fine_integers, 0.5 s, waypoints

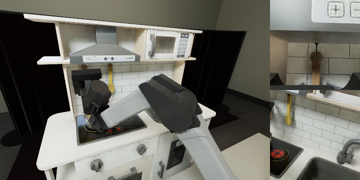R 560 270 162, 91 1 42, 0 -100 3, 48. Camera -28 305 354, 83 -40 -38, -42 -91 5
56009,26954,16172,16802,331,26352,4797

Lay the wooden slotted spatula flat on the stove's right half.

55931,26964,17030,16635,271,26513,4784
